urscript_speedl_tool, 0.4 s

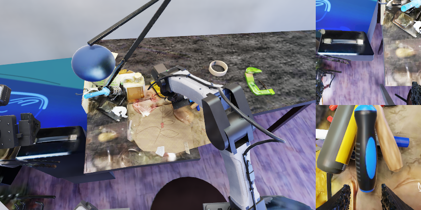R 116 663 451, 43 84 32, 26 22 -94, 34. L -343 397 192, -9 82 57, 99 4 10, 94. Camera 709, 0 84 54, 100 0 0

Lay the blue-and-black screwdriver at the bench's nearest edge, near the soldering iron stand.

speedl(in_tool([-0.001, 0.001, 0.026, 0.00, 0.00, 0.00]), a=5) # right
rq_move(161) # right
speedl(in_tool([0.000, 0.000, 0.000, 0.00, 0.00, 0.00]), a=5) # left
rq_move(0) # left
